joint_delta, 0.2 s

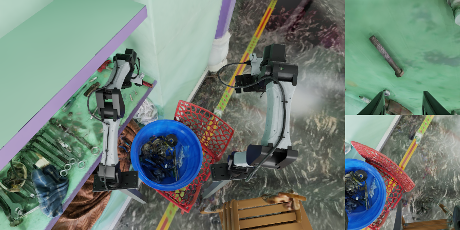R joints -14 76 98 -84 -7 -11, 269 -326 306, 48 0 -88, -2 -100 -2, 98. L joints -10 144 136 -74 -24 77, 518 254 67, 19 38 -91, -98 -3 -22, 37. Camera -194 15 946, 49 -3 -87, -8 -100 -1

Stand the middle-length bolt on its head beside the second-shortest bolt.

L526540584485580459501
